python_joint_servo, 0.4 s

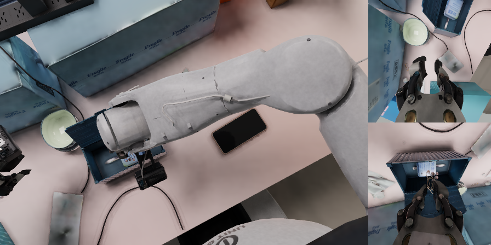R joints 16 -94 -32 -78 -93 -48 -15, 374 109 130, 1 21 -98, 2 98 21, 15. L joints -14 -19 20 -88 23 -57 -33, 429 340 208, 10 -42 -90, -97 -23 0, 20. Camera 238 11 919, 15 -8 -98, -46 -89 0
right.servo_j([0.287, -1.640, -0.561, -1.364, -1.617, -0.845, -0.263])
right.gripper.move(0.015)
left.servo_j([-0.238, -0.340, 0.349, -1.535, 0.400, -1.000, -0.582])
left.gripper.move(0.020)

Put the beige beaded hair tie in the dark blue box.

right.servo_j([0.282, -1.693, -0.617, -1.312, -1.562, -0.808, -0.256])
right.gripper.move(0.000)
